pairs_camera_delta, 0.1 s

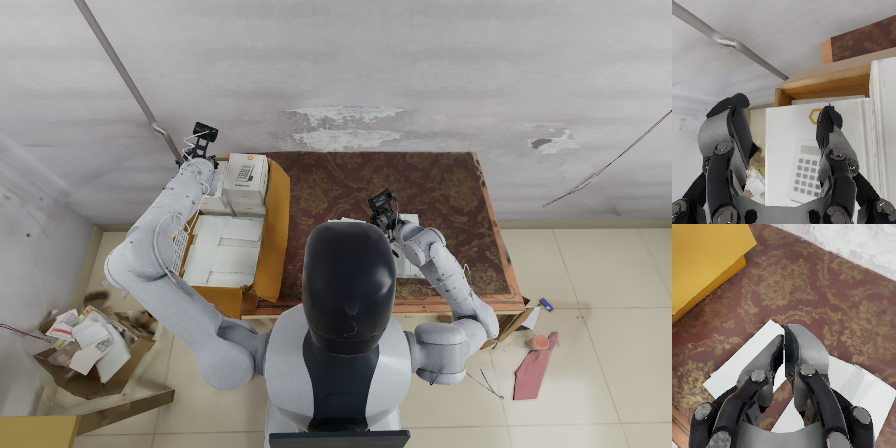R 115 -47 1124, -54 -46 71, 81 -51 29, 0. L -454 -235 1162, -29 -46 84, 87 24 43, 55. Camera 1267, 2 -47 -88

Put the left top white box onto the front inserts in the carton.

R: position x=+0 y=+0 z=+0 rotation rx=+0.0 ry=+0.0 rz=+0.0 | L: position x=-2 y=+27 z=-13 rotation rx=+0.7 ry=-3.8 rz=+8.2 grip=+21
